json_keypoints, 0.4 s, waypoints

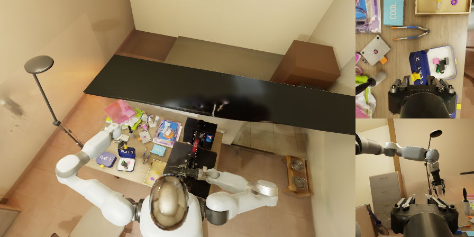R 283 7 275, 17 98 11, 98 -15 -16, 26. L 499 377 172, 8 -1 -100, -95 30 -8, 44. Camera -101 -20 1455, 56 -2 -83, -2 -100 1
{"right": {"points": [262.4, -110.6, 261.6, 260.0, 10.4, 278.7, 305.1, 3.5, 271.5]}, "left": {"points": [488.9, 377.7, 291.9, 468.3, 386.5, 169.8, 529.2, 367.5, 174.9]}}

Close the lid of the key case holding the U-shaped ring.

{"right": {"points": [262.8, -110.7, 261.7, 260.1, 10.3, 278.7, 305.4, 3.4, 271.5]}, "left": {"points": [498.1, 384.6, 287.3, 472.4, 388.3, 165.7, 537.2, 380.9, 169.3]}}
